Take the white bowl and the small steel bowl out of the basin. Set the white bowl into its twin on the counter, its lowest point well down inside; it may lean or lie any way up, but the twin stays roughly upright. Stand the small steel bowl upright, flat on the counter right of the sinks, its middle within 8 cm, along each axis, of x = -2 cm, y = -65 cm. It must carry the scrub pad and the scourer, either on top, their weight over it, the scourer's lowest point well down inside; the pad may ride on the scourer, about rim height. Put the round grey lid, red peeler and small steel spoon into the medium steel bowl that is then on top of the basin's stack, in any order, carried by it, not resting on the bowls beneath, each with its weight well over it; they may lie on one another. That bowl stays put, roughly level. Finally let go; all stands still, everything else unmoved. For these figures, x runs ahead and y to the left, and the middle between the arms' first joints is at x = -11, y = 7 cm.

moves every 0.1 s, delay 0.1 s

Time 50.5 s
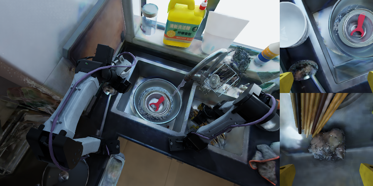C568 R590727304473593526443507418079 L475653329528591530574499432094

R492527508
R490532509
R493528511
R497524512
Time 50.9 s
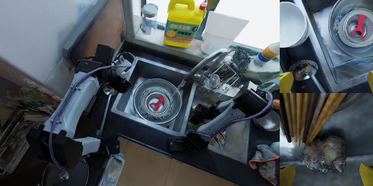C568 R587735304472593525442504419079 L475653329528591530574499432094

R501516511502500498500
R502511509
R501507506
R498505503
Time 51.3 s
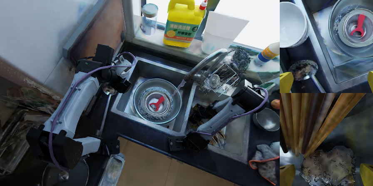C568 R587739307473593527442506419079 L475653329528591530574499432094

R496505501500499500495
R495504500499499501495
R495504499499499501490
R494504499499499501490
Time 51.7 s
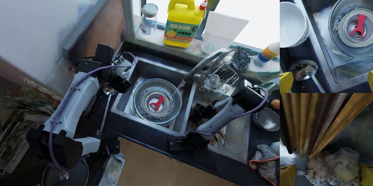C568 R588740308474593527442508419074 L475653329528591530574499432094

R496503499499499501490
R498502500499500500490
R500501500500500500490
R500501500500500500490
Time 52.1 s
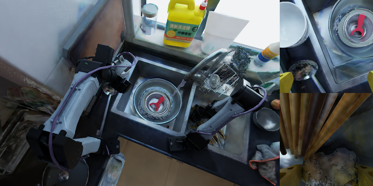C568 R587741307473593526442506419059 L475653329528591530574499432094

R500501500500500500490
R500500500500500500490
R500500500500500500490
R500500500500500500495
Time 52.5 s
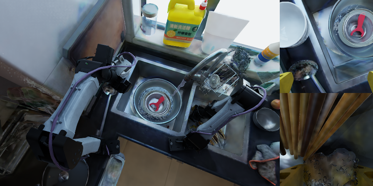C568 R586741307473593527442506419054 L475653329528591530574499432094

R500500500500500500495
R500497499500500500495
R500495499500500500505
R500491498
R499487498
R502481496
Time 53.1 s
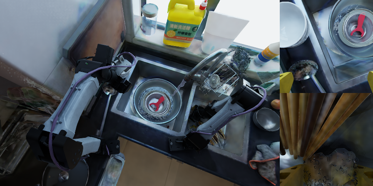C568 R586740307473593526442506419054 L475653329528591530574499432094

R505476495501499499500
R507472492
R507470489501498499500
R504477490
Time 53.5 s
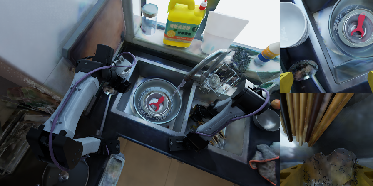C568 R587734307474593527442507419054 L475653329528591530574499432094

R500486492
R497494494
R497496495500498501505
R499496497
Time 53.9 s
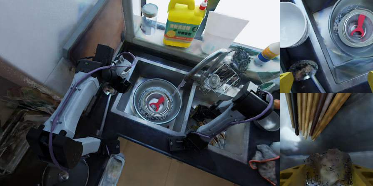C568 R588731305474593527443508418048 L475653329528591530574499432094

R500496497500499500505
R500496498500500500505
R501496500
R500500500500500500505
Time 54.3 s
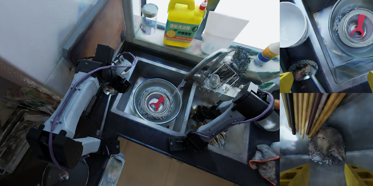C568 R588730304473593526444507418042 L475653329528591530574499432094

R500500500
R500501500500500500505
R500501500500500500505
hold
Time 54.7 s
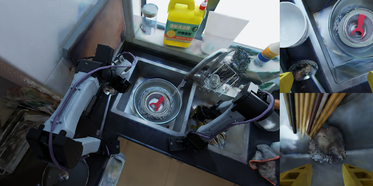C568 R588730304473593527444507417036 L475653329528591530574499432094

R500501500500500500505
hold
R500501500500501500505
R500501500500501500505
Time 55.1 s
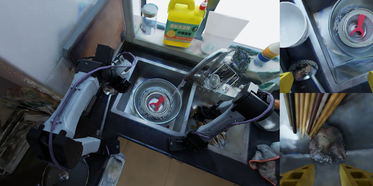C568 R588730304473593527444507417030 L475653329528591530574499432094

hold
R501500501500501500505
R501500501
R501500501500500500505
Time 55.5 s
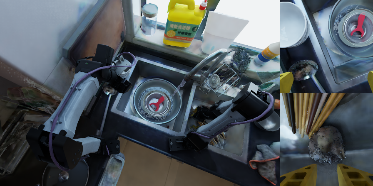C568 R588730304473593526444507417024 L475653329528591530574499432094

R501500501500500500505
hold
R501500501500500500505
hold
